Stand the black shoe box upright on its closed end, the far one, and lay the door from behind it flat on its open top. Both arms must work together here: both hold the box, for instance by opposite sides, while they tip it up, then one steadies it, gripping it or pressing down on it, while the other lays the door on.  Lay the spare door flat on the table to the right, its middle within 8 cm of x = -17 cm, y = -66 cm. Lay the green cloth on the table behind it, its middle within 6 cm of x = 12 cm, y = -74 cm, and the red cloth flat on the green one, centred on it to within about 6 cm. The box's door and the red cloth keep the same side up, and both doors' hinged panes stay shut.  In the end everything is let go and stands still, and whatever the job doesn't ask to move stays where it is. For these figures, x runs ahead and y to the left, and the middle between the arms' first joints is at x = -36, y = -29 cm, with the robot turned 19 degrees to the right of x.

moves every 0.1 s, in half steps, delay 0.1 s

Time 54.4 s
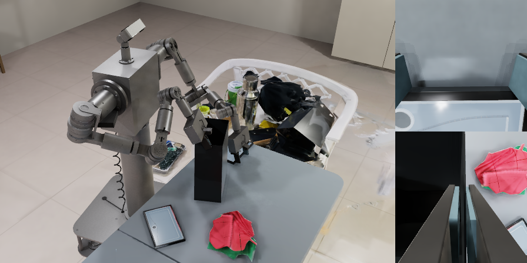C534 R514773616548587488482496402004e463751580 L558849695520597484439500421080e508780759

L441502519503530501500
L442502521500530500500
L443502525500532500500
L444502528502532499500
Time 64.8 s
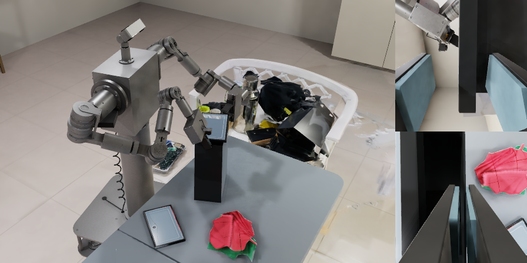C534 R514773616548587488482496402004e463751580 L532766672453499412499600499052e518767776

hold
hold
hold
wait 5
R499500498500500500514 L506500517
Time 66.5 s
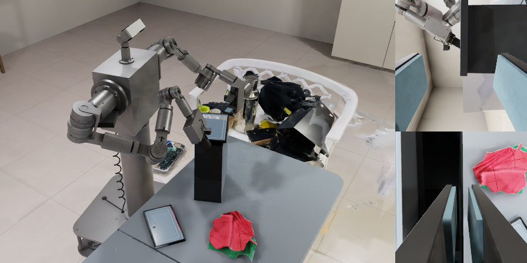C534 R513770615547587487482495402008e464749580 L537766692453498412499600499054e517763787

R487450505
R491452476501500497513
R499458445501500497513
R504464433500500500517e504488463
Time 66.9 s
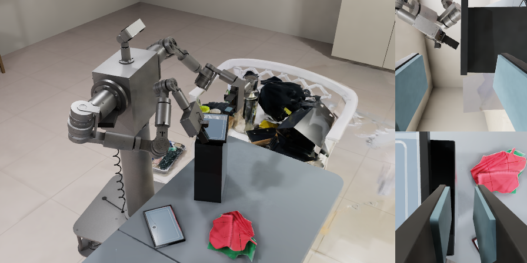C534 R511760610548587488483496402021e466744580 L537766693453499412499600499054e517762787

R505468430500500500513
R503478450500500500510
R501486468500500500506
R501494485
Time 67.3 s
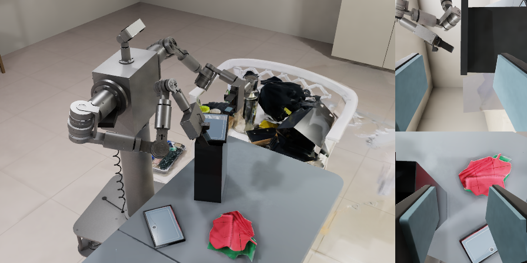C534 R512755599547587488484496401039e466744575 L537766693453499412499600499054e517762787

hold
hold
hold
hold
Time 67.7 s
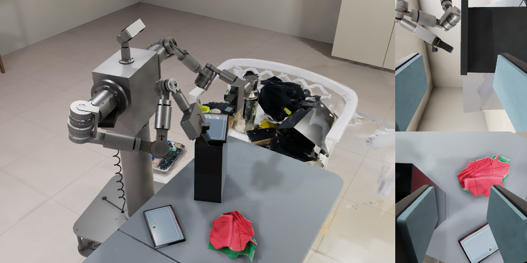C534 R512755598547587488483496401039e466744575 L537766693453499412499600499054e517762787

hold
hold
hold
hold
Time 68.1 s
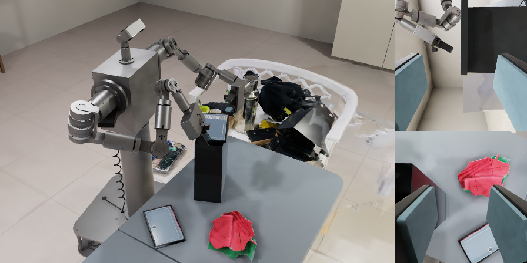C534 R512755598547587488483496401039e466744575 L537766693453499412499600499054e517762787

hold
hold
hold
hold
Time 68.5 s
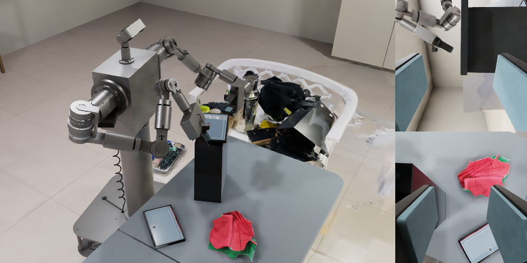C534 R512755598547587488483496401039e466744575 L537766693453499412499600499054e517762787

hold
hold
hold
hold
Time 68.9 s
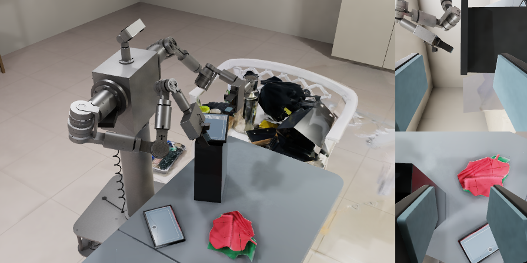C534 R512755598547587488483496401039e466744575 L537766693453499412499600499054e517762787

done
